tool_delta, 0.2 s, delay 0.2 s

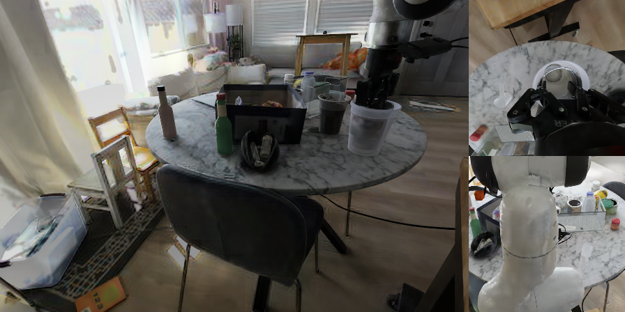R 364 220 606, 5 100 -1, -86 3 -52, 59. Camera 332, -2 49 87, 100 4 0

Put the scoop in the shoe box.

R501503502497496501486
